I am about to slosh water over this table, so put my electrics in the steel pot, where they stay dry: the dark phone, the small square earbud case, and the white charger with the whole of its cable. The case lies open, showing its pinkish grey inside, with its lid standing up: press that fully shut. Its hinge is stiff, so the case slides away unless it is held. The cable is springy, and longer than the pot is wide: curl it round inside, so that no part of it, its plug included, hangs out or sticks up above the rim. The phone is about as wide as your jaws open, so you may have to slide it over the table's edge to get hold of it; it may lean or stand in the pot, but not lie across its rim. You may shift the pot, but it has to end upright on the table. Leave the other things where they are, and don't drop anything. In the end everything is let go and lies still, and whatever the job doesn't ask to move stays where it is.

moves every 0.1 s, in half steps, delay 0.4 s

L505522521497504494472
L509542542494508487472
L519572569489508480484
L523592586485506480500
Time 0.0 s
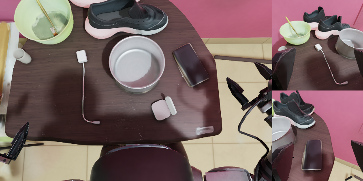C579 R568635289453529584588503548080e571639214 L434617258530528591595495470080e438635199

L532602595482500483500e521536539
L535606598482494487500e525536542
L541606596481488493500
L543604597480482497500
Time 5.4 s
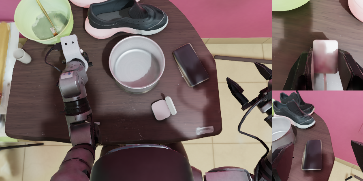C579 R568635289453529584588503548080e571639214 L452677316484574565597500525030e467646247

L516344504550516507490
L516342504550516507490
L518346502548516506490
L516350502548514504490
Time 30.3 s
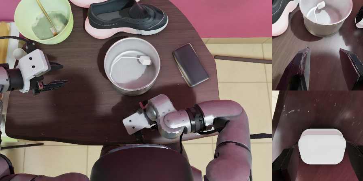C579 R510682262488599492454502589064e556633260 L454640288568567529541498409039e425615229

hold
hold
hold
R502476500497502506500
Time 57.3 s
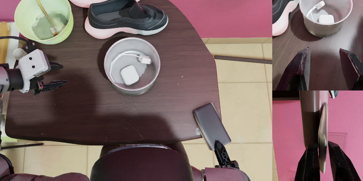C579 R566684244474517595496401517014e568631196 L454640288568567529541498409039e425615229

R499506496
R499506496
R499504496
R500484502506500501490
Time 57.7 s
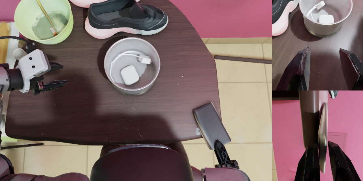C579 R566684244474517595496401516014e569631196 L454640288568567529541498409039e425615229

R501464508516500504490
R505438537518500504490
R507416568518498504490
R479394592522492513488
R449386596527488522491
R424372601536482531491
R416372598534480529491
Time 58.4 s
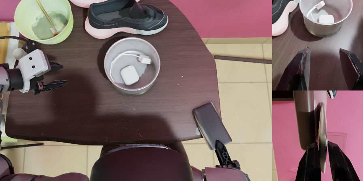C579 R566680246474517595497401517012e570628195 L454640288568567529541498409039e425615229

R408378595529476522491
R403382594526472516491
R399390591518466502491
R397396589511462491491e523520554
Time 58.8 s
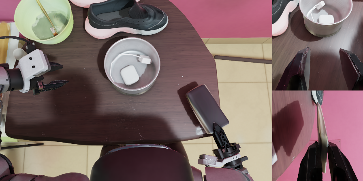C579 R558667259465510593505401512011e573622194 L454640288568567529541498409039e425615229

R400404579504464482491e526520564
R404408570501466478491
R414414555498470473491
R423420548496474471491
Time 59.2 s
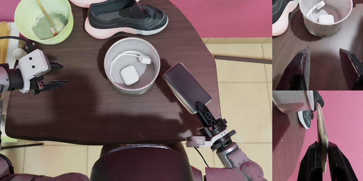C579 R541654274448507585506401511011e577623200 L454640288568567529541498409039e425615229

R435428536490480470491
R442432528488486470491
R453440518482492469491
R460448513480496467491
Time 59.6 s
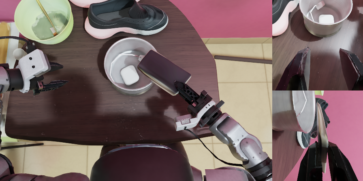C579 R526646285434526571483403519011e581626214 L454640288568567529541498409039e425615229

R471458506478500469491e466494615
R477466505479502473491e459488606
R483470504489502488491
R491472509
